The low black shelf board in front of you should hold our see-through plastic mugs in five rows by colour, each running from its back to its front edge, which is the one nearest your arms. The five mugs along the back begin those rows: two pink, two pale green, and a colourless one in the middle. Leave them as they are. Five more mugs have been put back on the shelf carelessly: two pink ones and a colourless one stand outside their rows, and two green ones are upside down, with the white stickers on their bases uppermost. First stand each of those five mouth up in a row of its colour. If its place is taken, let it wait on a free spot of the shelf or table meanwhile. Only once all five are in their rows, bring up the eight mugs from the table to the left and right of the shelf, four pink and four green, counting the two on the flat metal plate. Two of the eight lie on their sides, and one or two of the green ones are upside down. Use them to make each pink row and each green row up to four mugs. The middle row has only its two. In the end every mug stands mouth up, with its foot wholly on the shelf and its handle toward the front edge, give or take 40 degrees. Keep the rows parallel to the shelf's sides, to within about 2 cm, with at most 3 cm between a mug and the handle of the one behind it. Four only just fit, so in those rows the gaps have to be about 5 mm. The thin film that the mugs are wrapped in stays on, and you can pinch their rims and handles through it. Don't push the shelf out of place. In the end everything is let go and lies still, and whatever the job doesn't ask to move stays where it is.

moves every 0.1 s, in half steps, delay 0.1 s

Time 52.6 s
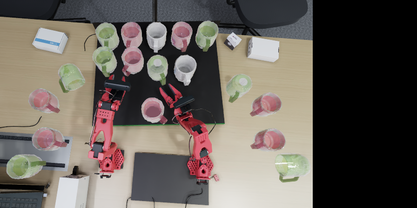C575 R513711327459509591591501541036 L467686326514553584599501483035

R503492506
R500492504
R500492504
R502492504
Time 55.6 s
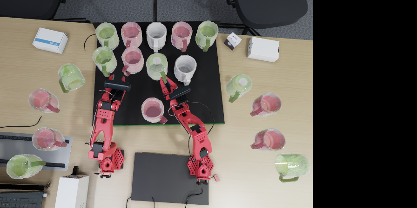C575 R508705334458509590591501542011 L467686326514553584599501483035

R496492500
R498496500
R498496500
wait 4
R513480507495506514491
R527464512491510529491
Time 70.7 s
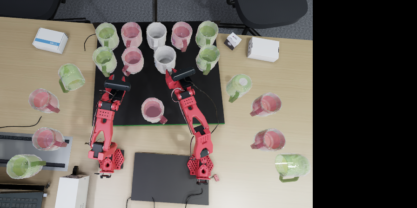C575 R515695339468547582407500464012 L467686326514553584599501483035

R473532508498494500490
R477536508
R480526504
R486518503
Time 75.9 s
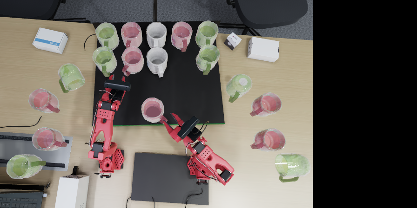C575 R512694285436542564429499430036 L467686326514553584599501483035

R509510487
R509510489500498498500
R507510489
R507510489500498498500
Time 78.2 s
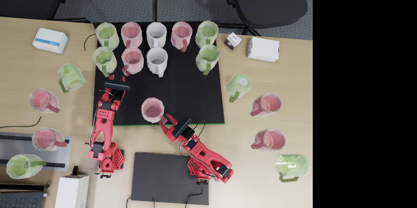C575 R508705287435544561431499428036 L467686326514553584599501483035

R516498517500510500465
R511496513502508500476
R505496506502504500489
R500472504502502500488
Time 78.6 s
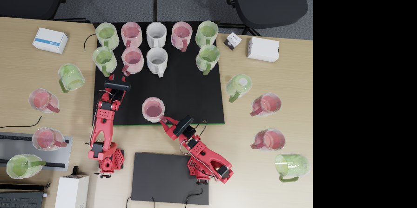C575 R510705289437544564428499430013 L467686326514553584599501483035

R500448504502502500488
R499432506
R497426506509502507490
R496446504509500507490
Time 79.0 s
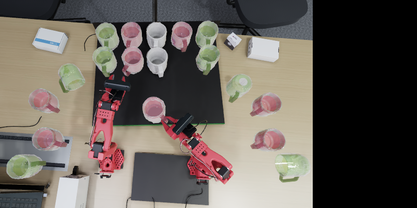C575 R510699288440550562428499431013 L467686326514553584599501483035

R498472504507500505490
R500484504506500503490
R500484504506500503490
R500484504507500505490
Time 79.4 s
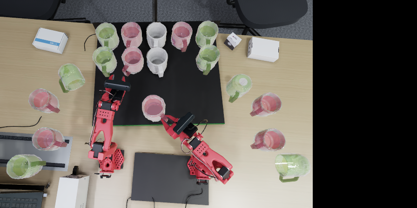C575 R510696288439549563428499431013 L467686326514553584599501483035

R498484502507500505490
R498486502
R498490502
R500494502
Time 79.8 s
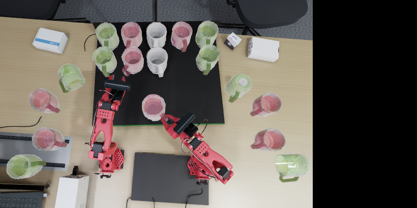C575 R510695289439547563428499431013 L467686326514553584599501483035

hold
hold
hold
hold
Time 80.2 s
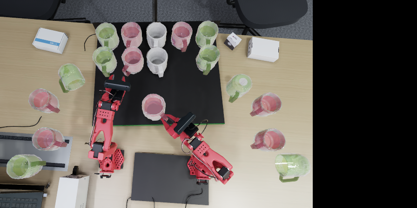C575 R510694289438546564428499431013 L467686326514553584599501483035

R503470534498512500490
R506442566498522500490
R513428579500526502490
R515432579500526500490
R525438582498526500490
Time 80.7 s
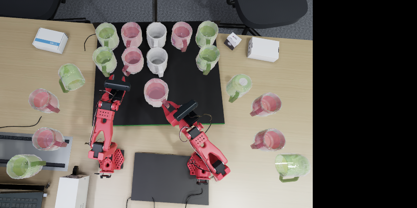C575 R512683302449546573418499443013 L467686326514553584599501483035

R532442583500528500490
R535464575500526500490
R534480563500522500490
R533492559498520500490
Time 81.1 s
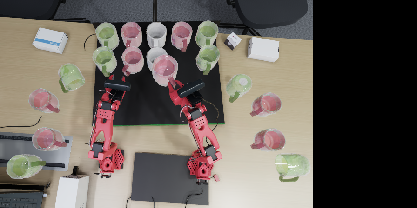C575 R518673319463546581409499459013 L467686326514553584599501483035

R537496557502520502490
R541496557506520501490
R536500545504516502490
R536512541504516502490
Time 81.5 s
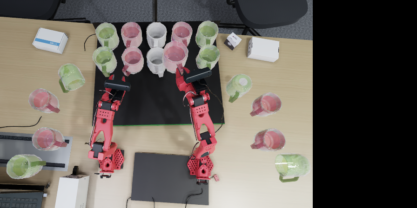C575 R526672331475544586404499472013 L467686326514553584599501483035

R540522545506516501490
R531522531504512502490
R518538516494506499490
R513562513484506497490
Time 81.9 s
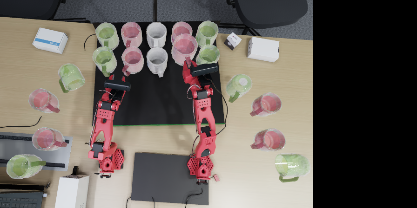C575 R533675338483540590402499482013 L467686326514553584599501483035

R513558511482504498490
R513562509490504499490
R509570507
R504566502494502501490
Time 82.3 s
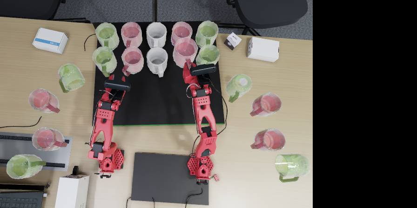C575 R535686341485545588401499484013 L467686326514553584599501483035

R504558504494502501490
R503550506
R502550504
R502536500
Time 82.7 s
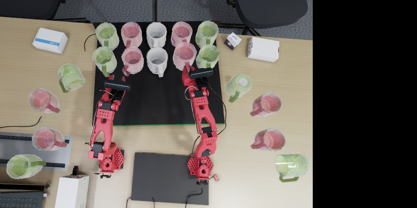C575 R536696342486545588401499485013 L467686326514553584599501483035

R502526502
R499528506
R498532504
R500528502
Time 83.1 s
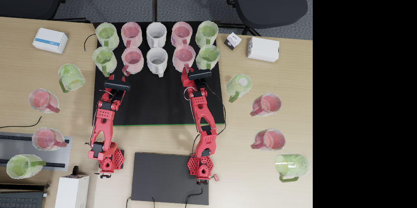C575 R536701343486546588401499485013 L467686326514553584599501483035

R500516502
R500518502
R500520502
R498520504
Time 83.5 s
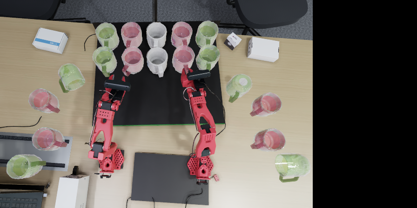C575 R536704344486547587401499485013 L467686326514553584599501483035

R498516504
R500514502
R500510500
R500512498
